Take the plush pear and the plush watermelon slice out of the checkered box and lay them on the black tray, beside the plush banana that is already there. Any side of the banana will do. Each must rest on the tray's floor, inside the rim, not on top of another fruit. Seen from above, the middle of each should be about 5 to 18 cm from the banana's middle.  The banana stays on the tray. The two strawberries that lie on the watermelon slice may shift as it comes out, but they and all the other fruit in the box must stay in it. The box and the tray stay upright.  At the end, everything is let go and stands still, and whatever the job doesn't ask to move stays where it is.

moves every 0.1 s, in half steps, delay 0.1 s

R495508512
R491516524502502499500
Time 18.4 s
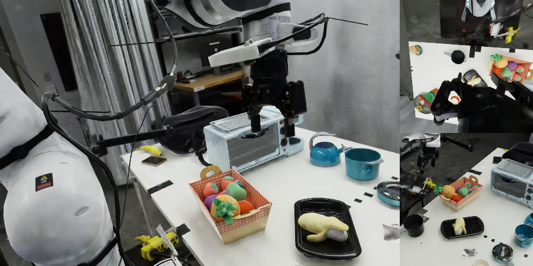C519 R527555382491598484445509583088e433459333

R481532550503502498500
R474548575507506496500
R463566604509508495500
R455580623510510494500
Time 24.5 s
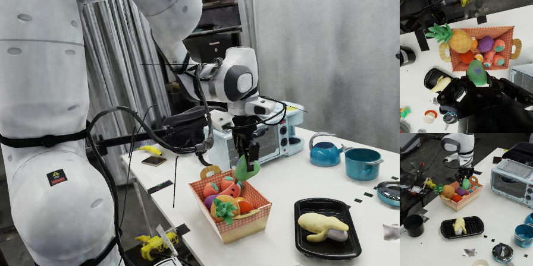C519 R520601440489599500475497597051e468468362

R654532471501554550490
R655536480504554551490
R654534487505554553490
R655532492507554552490
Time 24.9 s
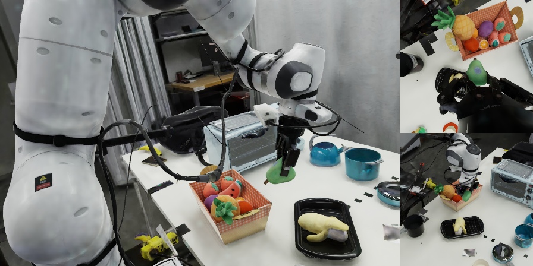C519 R544604430470595504505497600051e484477363

R657530493506556550490
R637546502504550544490
R616560509506544538490
R573586523506532531490
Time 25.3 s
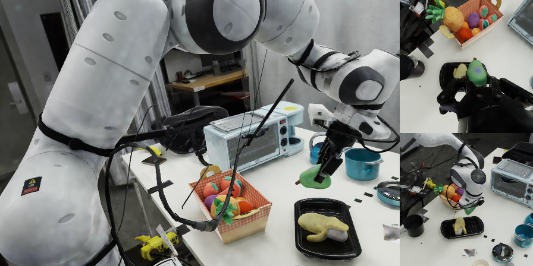C519 R566609424453587515532501595051e502495364

R540602530507522524490
R514592533507514517490
R501572534506508510490
R499534531507506508490
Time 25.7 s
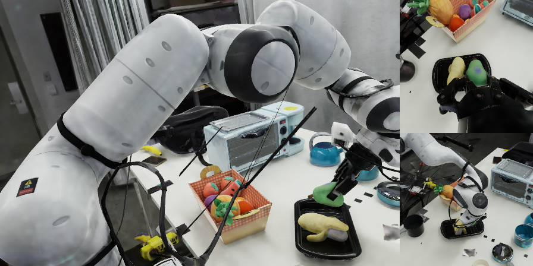C519 R572624424447583520542505591051e512512364

R503506529507504505490
R506490527506504503490
R504486523506504503490
R500486521506504503490
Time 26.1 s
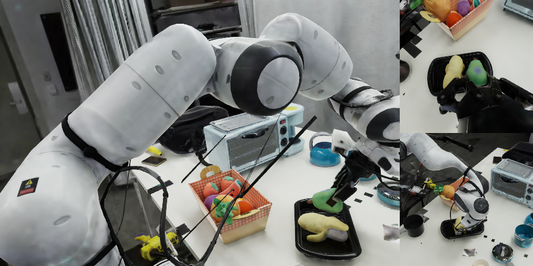C519 R572628425447582520542505591051e513516365

R497490518507504505490
R496492514506504506490
R496496509
R498498504
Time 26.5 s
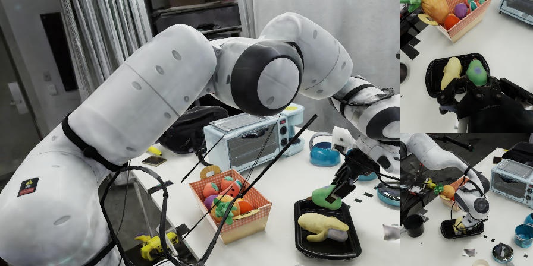C519 R572627427446581523544504590051e513516365

hold
hold
hold
hold
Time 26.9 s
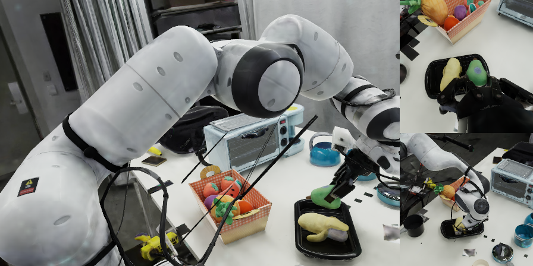C519 R572627428445580524544503590051e513517365

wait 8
R492516502
R485534506
R483548510
R483558510
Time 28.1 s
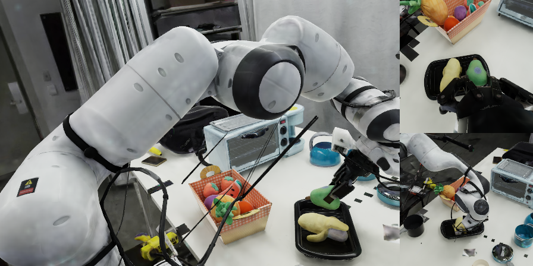C519 R571628428444580524544504590051e513518365

R487556510
R492552507
R497536506499498494490
R500522504500498493490
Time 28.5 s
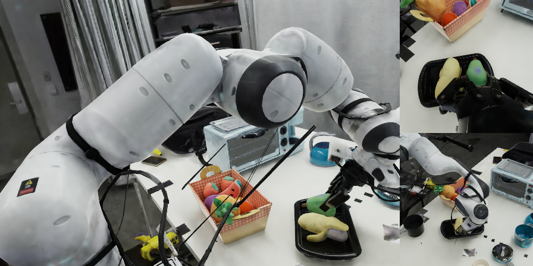C519 R569635429443579524544505590051e514521366

R503512505500498493519
R505506504500498493519
R504506502500498493519
R505506501500498493512
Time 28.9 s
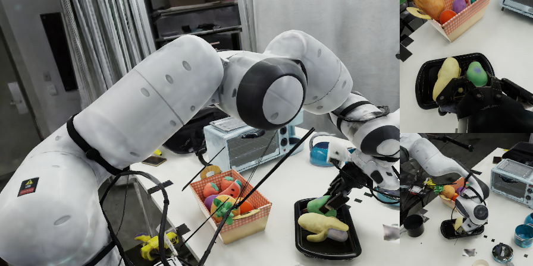C519 R569637429444579524544504590061e514522366

R502504499
R498502497
R507482489
R519462480
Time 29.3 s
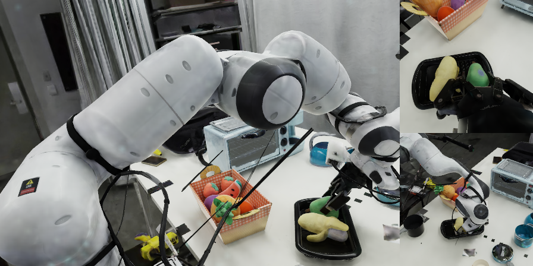C519 R569638430446580524544503590069e514522367

R533434474
R540414470
R545390470
R549376469
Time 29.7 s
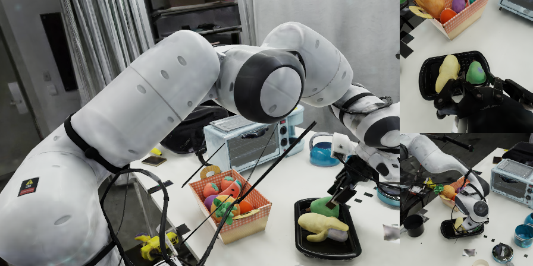C519 R574630428447581524544502590069e514519366

R526380481497498499500
R502390492497498495500
R449418511496498486500
R400440523494496478500
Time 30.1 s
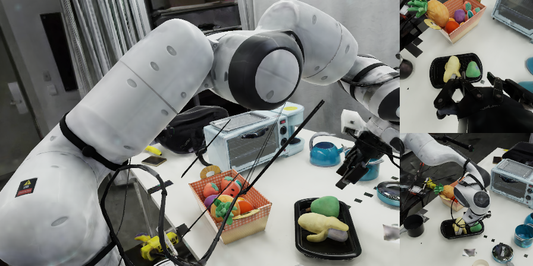C519 R579614427450582526543498590069e511511364

R355464537495496471500
R319474542496496465500
R289486534494494466500
R263508514492496470500
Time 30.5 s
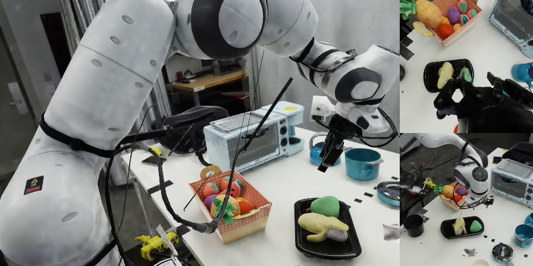C519 R570604440467590527540488591069e499492366

R248530495490498474500
R252538490490500474500
R272526497492500470493
R304498516495500464493
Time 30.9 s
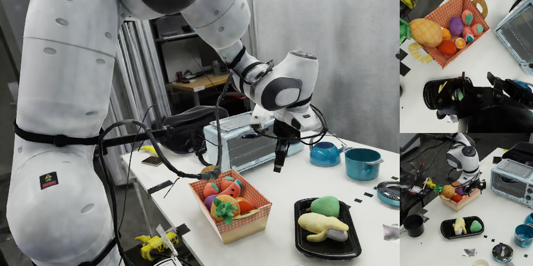C519 R538607447482595524535483592068e479475366

R335482530500500463491
R355478537500498463500
R392500537500500472500
R423524535501500478500
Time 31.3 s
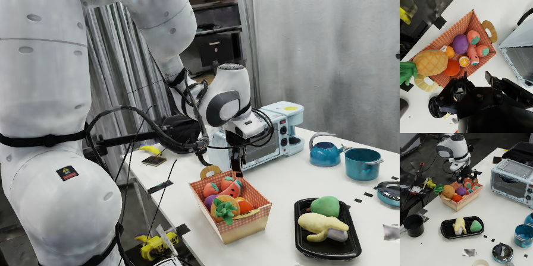C519 R511608452499597523530478593058e465469366

R465540527501502486500
R494550522500502493500
R509540520
R515528522
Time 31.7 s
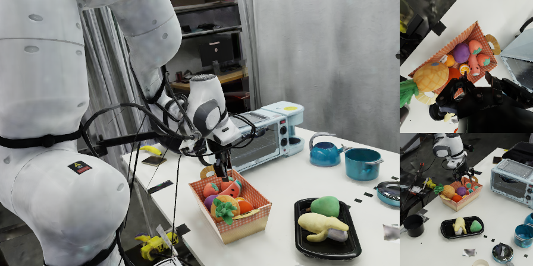C519 R502612454506597524528476593058e462469369

R513514523
R510506526
R509502527
R509502527
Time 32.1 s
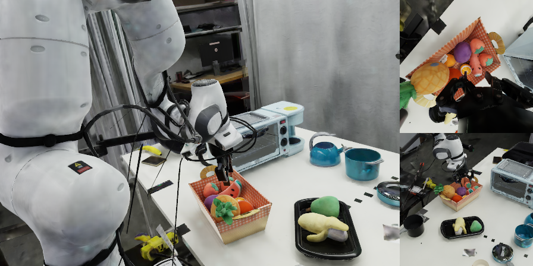C519 R503615453506597524528476593058e463470371

R508504523
R506506515
R503506505
hold
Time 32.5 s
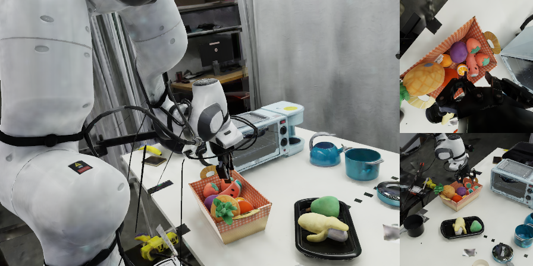C519 R504615457507597524528475593058e464471372

hold
R498496497
R497496495
R498496497
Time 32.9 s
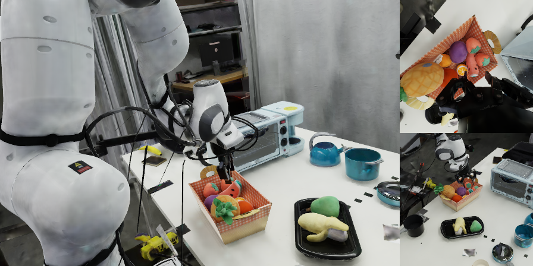C519 R504616457506597524528475593058e465472373

R498496497
R498494497
R498494497
R499494498
R499494498
R499496498
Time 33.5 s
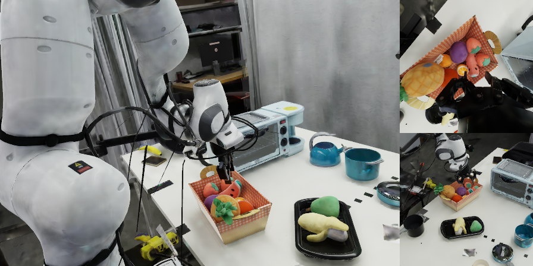C519 R504616457506597523528476593058e465471373

R498496497
hold
hold
R498502497
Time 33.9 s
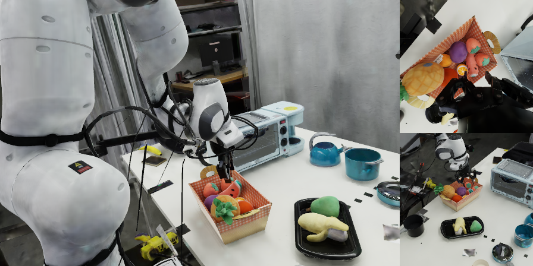C519 R504615457506597523528476593058e464471372

R498502497
R498502497
hold
hold
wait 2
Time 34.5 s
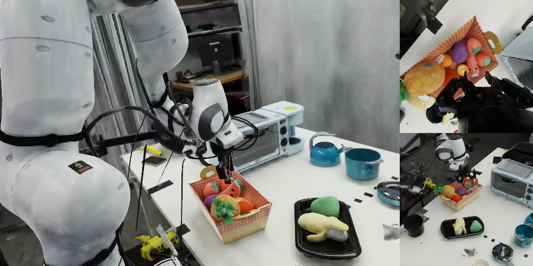C519 R504615456506597523528476593058e464471372

hold
R503518505
R506540510
R509562516
R511584524
R514586529
R514582533
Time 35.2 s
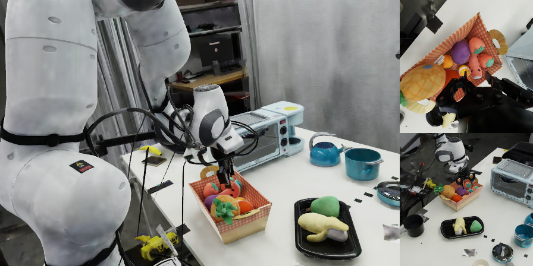C519 R504621456506597523528477593058e466474375

R515572535
R515562535
R515548530
R512536525
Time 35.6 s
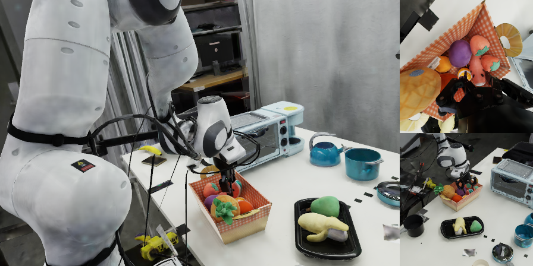C519 R504629457506597522528477593058e469479381

R512526521502500499460
R510520517503500498460
R510518517503500498460
R508518514502500499460
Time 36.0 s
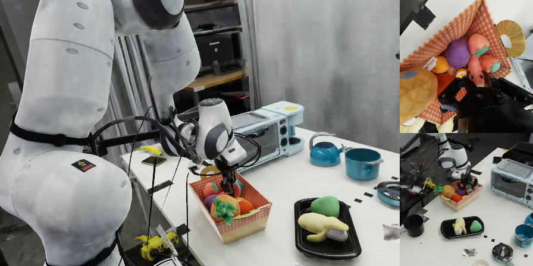C519 R505630459506597523528476593041e470480383

R505520509500500500464
R504518507500500500467
R503518505500500500467
R503518505500500500467
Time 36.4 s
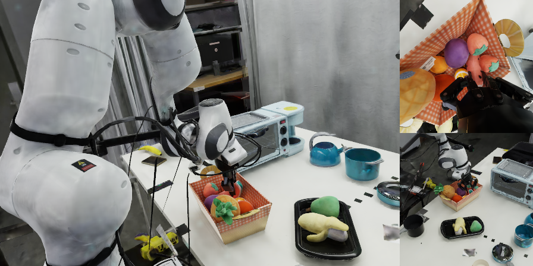C519 R506630459506597524528476593034e470480383

R500504496
R498492485
R502470476
R508448465
R512422461
R515400457
R508368458
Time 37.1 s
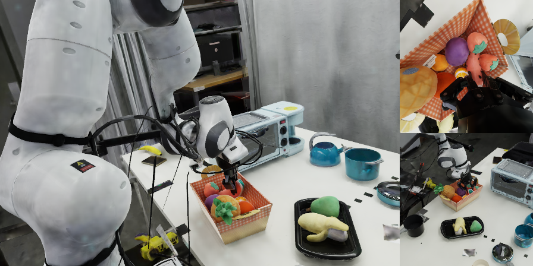C519 R507627458507597524529475592034e469478380

R503344461
R515336445499494505490
R525340428501494509490
R552374394501492513490
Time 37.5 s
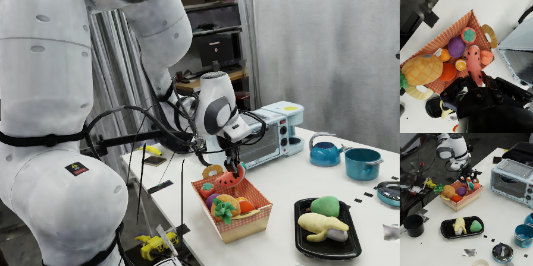C519 R512608455507597524530475592034e464469368

R572408369503492517490
R586444353503490521490
R593466349504490523490
R596486355506488522490
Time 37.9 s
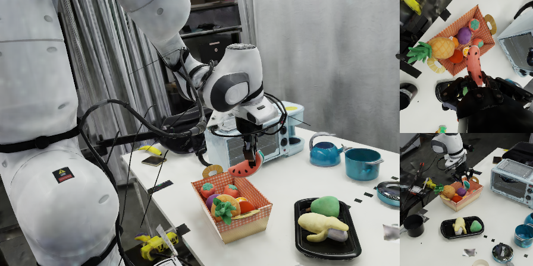C519 R525596438499597524530477593034e460464356

R598494365508488523490
R599508379508488523490
R601522387511488524490
R605542394511488524490
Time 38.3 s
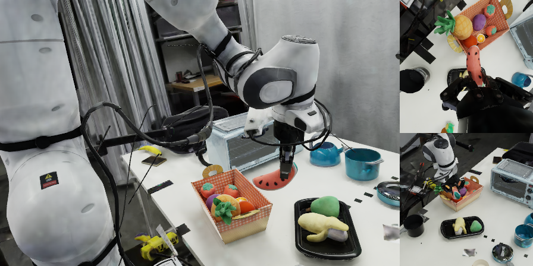C519 R542596414489596524530480593033e465464352

R608558399511490524490
R596578415510490522490
R583594432512490521490
R555606459512492516490
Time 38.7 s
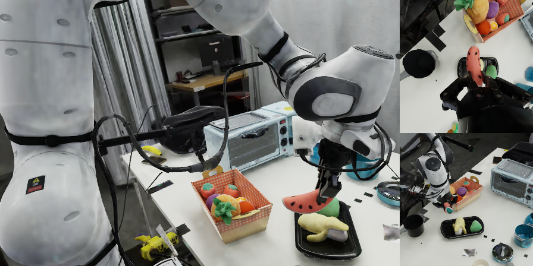C519 R556605394479595524529482594033e479470352

R533610481511494512490
R515592503511494507490
R508570514511496503490
R507536521512496500490
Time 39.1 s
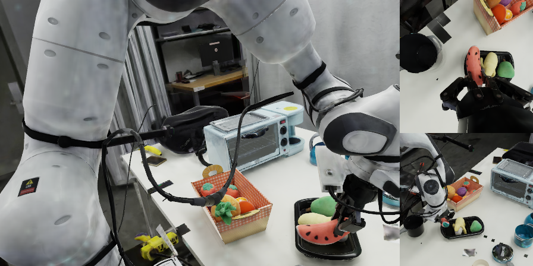C519 R561622387472593524529484594033e492480354

R508510523511498498490
R510492522512498497490
R510486522511498496490
R507486521510498497490
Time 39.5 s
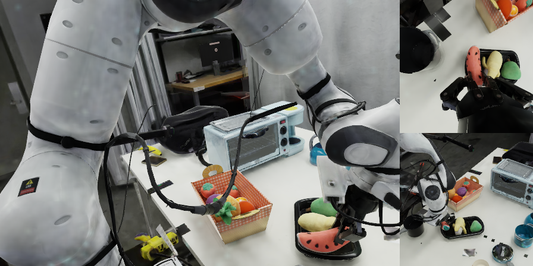C519 R561627387471593524528484595033e495483355

R505486520511500498490
R502488515509500499490
R502490508506500499490
R498494501
